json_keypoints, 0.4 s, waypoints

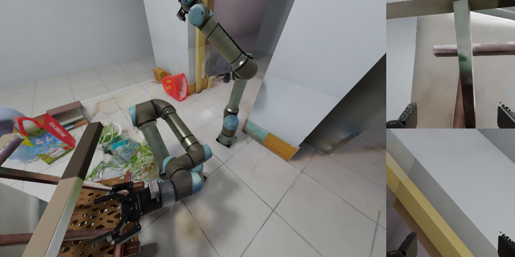R 549 -391 845, 62 -73 -27, 68 34 65, 87. L 7 648 510, 40 87 29, 90 -43 2, 88. Camera -235 538 915, 44 -55 -71, -78 -62 0
{"right": {"points": [474.6, -303.4, 877.6, 513.0, -409.5, 810.1, 585.9, -373.4, 880.4]}, "left": {"points": [-40.9, 544.1, 475.8, 56.0, 625.5, 511.4, -41.3, 671.3, 508.8]}}

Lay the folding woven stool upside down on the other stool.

{"done": true}
